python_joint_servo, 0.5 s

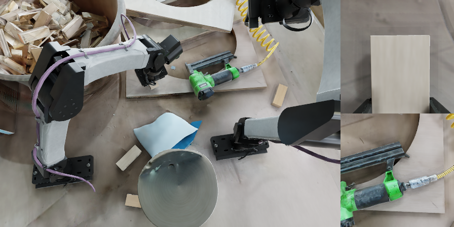R joints -14 74 91 -78 -5 -11, 275 -361 314, 48 -2 -88, -3 -100 1, 90. L joints -55 128 98 -55 -22 -74, 307 -21 58, 36 14 -92, 35 -94 -1, 35. Camera -99 -48 697, 35 -5 -94, -15 -99 0
right.servo_j([-0.245, 1.298, 1.584, -1.369, -0.094, -0.195])
right.gripper.move(0.090)
left.servo_j([-0.962, 2.231, 1.718, -0.962, -0.385, -1.300])
left.gripper.move(0.035)

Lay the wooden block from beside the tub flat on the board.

left.servo_j([-0.963, 2.251, 1.672, -0.884, -0.383, -1.302])
left.gripper.move(0.022)
